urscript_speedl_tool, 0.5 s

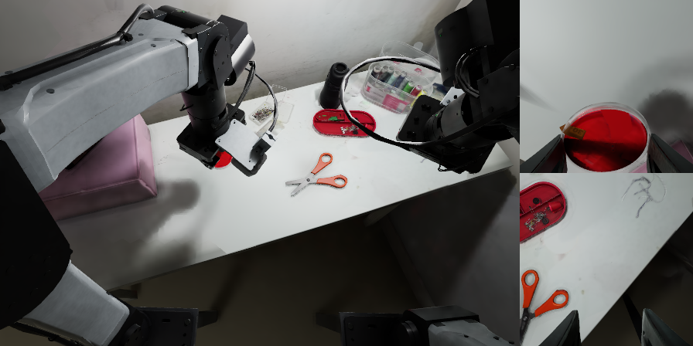R 248 381 225, 21 91 35, 86 0 -52, 40. L -86 458 256, -4 100 0, -52 -2 -85, 53. Camera 569, -2 91 42, 100 2 0

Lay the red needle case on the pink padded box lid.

speedl(in_tool([0.000, 0.000, 0.000, 0.00, 0.00, 0.00]), a=5) # right
rq_move(147) # right
speedl(in_tool([-0.095, 0.066, -0.031, 0.00, -0.05, -0.22]), a=5) # left
rq_move(129) # left
